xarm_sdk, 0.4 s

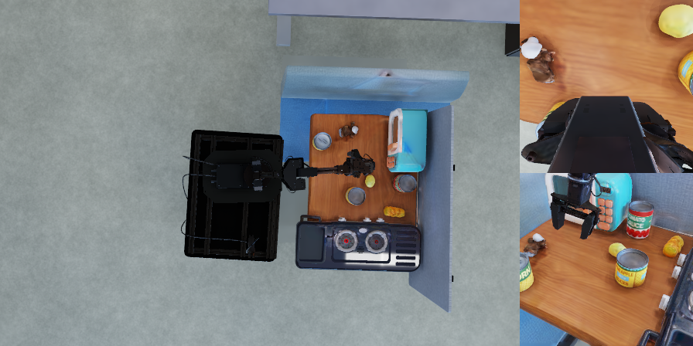R 343 43 109, -13 11 -99, 9 -99 -13, 49. Camera -29 14 2020, 2 0 -100, 100 -1 2
arm.set_servo_cartesian([342.6, 42.8, 109.4, -172.7, 6.7, 5.8])
arm.set_gripper_position(850)

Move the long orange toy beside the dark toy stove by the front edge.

arm.set_servo_cartesian([369.0, 15.8, 106.2, -176.4, 3.4, 4.2])
